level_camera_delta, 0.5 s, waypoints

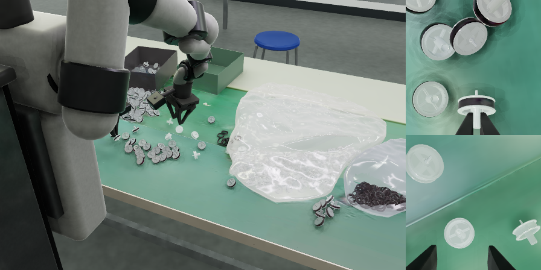R -77 644 1065, -15 99 7, -60 -14 78, 32. L -266 660 1005, 26 96 -15, -64 5 -77, 4. Camera 692, 0 55 83, 100 0 0

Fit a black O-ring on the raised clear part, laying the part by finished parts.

R504508501501501499501 L502507499506503514496
